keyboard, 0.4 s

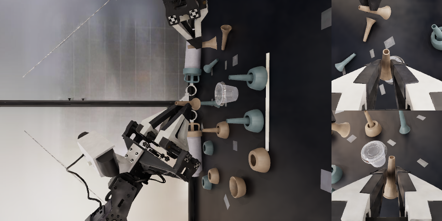R -400 112 119, -53 40 -75, -73 24 65, 8. L -391 85 -3, -12 57 81, 80 54 -27, 9. Camera 198, -99 14 -2, 14 99 0

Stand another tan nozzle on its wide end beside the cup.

R> d23 f16 s8 k2 e3 j15 x8 L> a4 f9 s24 i4 q10 l12 x9
